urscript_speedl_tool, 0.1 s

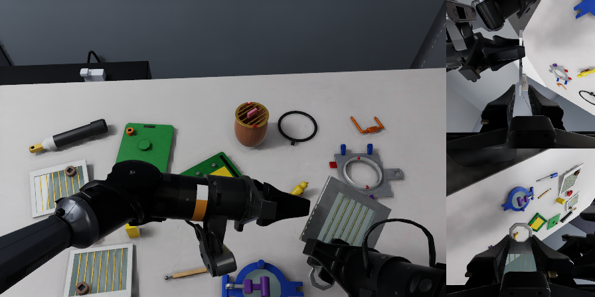R 150 538 186, -32 84 45, -85 -46 25, 42. L 98 484 252, 96 28 4, -25 77 59, 24. Camera 719, 0 81 59, 100 0 0

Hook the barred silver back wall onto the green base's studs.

speedl(in_tool([0.000, 0.000, 0.000, 0.00, 0.00, 0.00]), a=5) # right
rq_move(255) # right
speedl(in_tool([0.002, -0.002, -0.003, 0.00, 0.00, 0.00]), a=5) # left
rq_move(196) # left
